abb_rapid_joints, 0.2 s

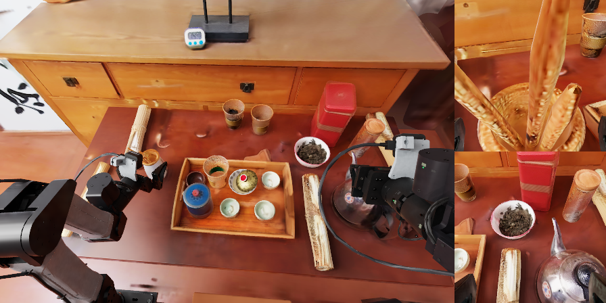R joints 11 50 57 -43 9 7, 280 -282 251, 81 0 -59, 0 -100 0, 79. L joints 6 104 18 75 23 4, 388 287 71, 94 -29 -18, -30 -95 1, 97. Camera 13 -1 698, 56 6 -83, 6 -100 -3
T_ROB_R: MoveAbsJ [11.1,50.3,57.0,-43.2,9.1,6.7], vmax, fine, tool0;
T_ROB_R: g_MoveTo 79.0;
T_ROB_L: MoveAbsJ [6.5,104.4,17.5,75.2,23.2,4.3], vmax, fine, tool0;
T_ROB_L: g_MoveTo 97.4;

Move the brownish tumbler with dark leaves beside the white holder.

T_ROB_R: g_MoveTo 80.1;
T_ROB_L: MoveAbsJ [7.8,105.8,17.3,76.4,25.3,4.8], vmax, fine, tool0;
T_ROB_L: g_MoveTo 98.2;
